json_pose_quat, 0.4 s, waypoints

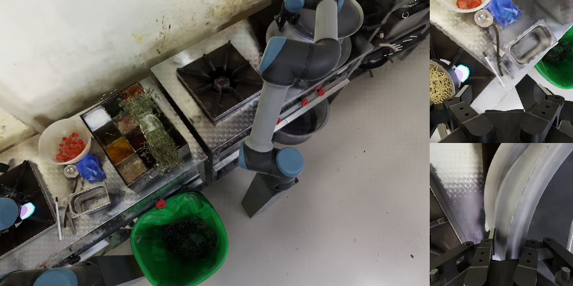R 610 -848 223, -2 2 -100, -25 -97 -2, 14. L 326 470 320, 1 -2 -100, -66 -75 1, 85. Camera -156 -51 1214, 34 -18 -92, -47 -88 0
{"right": {"position": [0.610, -0.848, 0.223], "rotation": [0.010, -0.992, 0.128, 0.009], "gripper": 0.014}, "left": {"position": [0.326, 0.470, 0.320], "rotation": [0.008, 0.935, -0.354, 0.009], "gripper": 0.085}}

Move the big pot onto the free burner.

{"right": {"position": [0.611, -0.851, 0.240], "rotation": [-0.001, -0.992, 0.128, 0.001], "gripper": 0.000}}
